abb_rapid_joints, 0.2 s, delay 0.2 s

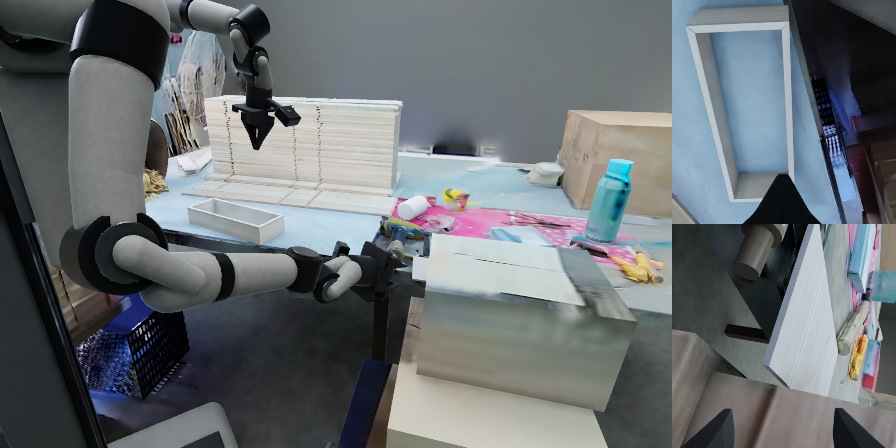R joints 14 30 -17 -100 -69 12 -2, 500 -208 42, 92 6 -38, 38 1 93, 39. L joints -73 45 -74 -117 42 88 -32, 349 145 261, -8 16 -98, -91 -41 1, 0. Camera 31 -720 440, 49 78 -39, 85 -53 0
T_ROB_R: MoveAbsJ [14.2,29.9,-16.7,-99.9,-68.5,11.7,-2.5], vmax, fine, tool0;
T_ROB_R: g_MoveTo 39.4;
T_ROB_L: MoveAbsJ [-72.6,44.6,-73.9,-117.1,41.8,88.3,-32.2], vmax, fine, tool0;
T_ROB_L: g_MoveTo 0.0;

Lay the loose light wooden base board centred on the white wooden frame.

T_ROB_R: MoveAbsJ [7.3,16.3,-14.8,-77.7,-71.4,6.9,12.6], vmax, fine, tool0;
T_ROB_R: g_MoveTo 29.7;
